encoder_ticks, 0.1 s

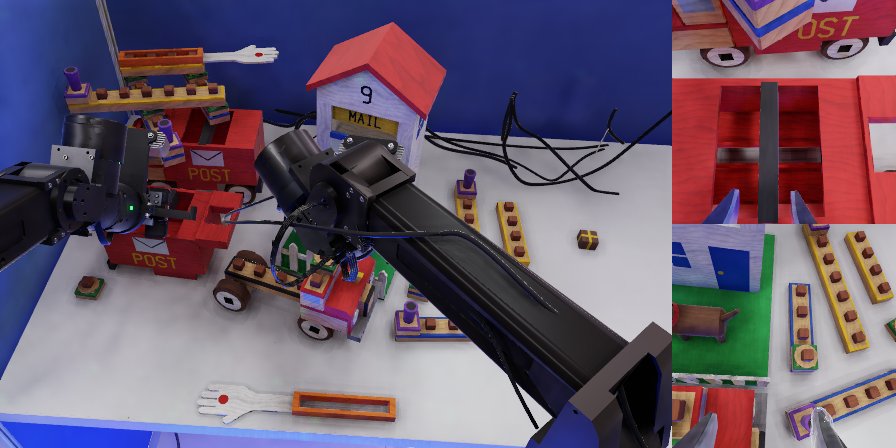R joints 38 129 129 -66 40 45, 472 -80 182, 61 -33 -72, -34 -93 14, 45. L joints -9 119 97 -23 -1 0, 560 215 125, 65 -10 -75, -15 -99 0, 26. Camera 8 -6 701, 68 -4 -73, -2 -100 3
2480,3513,3512,1295,2501,2560,45,1945,3407,3147,1784,2038,2044,26

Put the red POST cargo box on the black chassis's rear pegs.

2367,3508,3547,1214,2373,2379,45,1945,3407,3147,1784,2038,2044,25
